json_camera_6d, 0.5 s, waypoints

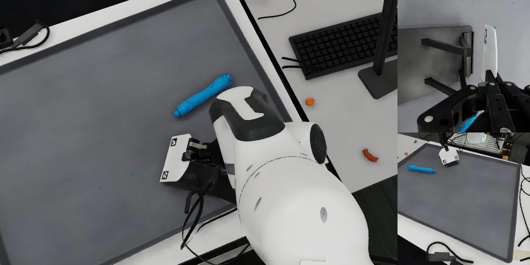R -26 57 949, -67 11 73, -71 -40 -58, 3. Camera 1006, 0 -33 -94
{"arm": {"position": [-0.026, 0.057, 0.949], "rotation": [-0.231, 0.908, -0.349, -0.706, -0.403, -0.582], "gripper": 0.003}}

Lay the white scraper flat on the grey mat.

{"arm": {"position": [-0.123, -0.045, 0.967], "rotation": [-0.240, 0.917, -0.318, -0.703, -0.390, -0.595], "gripper": 0.000}}
